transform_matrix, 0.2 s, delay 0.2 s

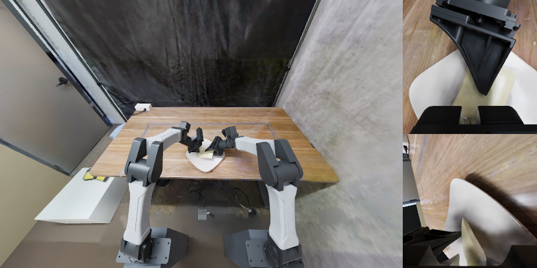R 445 -9 39, 28 74 -61, -20 -57 -79, 34. L 466 58 20, 11 -69 -72, -99 -12 -3, 0. Camera 30 15 650, 69 3 -72, 2 -100 -2
right matrix: 0.939 -0.202 0.277 0.445 -0.343 -0.575 0.743 -0.009 0.009 -0.793 -0.609 0.039; gripper: 0.034
left matrix: 0.060 -0.993 0.106 0.466 -0.713 -0.117 -0.691 0.058 0.698 -0.034 -0.715 0.020; gripper: 0.000

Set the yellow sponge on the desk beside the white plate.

right matrix: 0.930 -0.211 0.301 0.452 -0.367 -0.590 0.719 -0.001 0.026 -0.779 -0.626 0.043; gripper: 0.014
left matrix: 0.082 -0.992 0.093 0.458 -0.729 -0.123 -0.673 0.063 0.679 -0.013 -0.734 0.019
